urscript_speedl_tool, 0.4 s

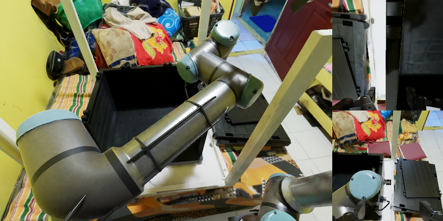R 235 146 407, -6 87 49, 99 0 13, 88. L 161 505 567, -1 93 36, -100 2 -9, 55. Camera 871, 0 77 64, 100 0 0

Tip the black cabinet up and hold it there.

speedl(in_tool([0.000, 0.000, 0.000, 0.00, 0.00, 0.00]), a=5) # right
rq_move(0) # right
speedl(in_tool([0.023, 0.001, 0.059, 0.00, 0.00, -0.01]), a=5) # left
rq_move(124) # left
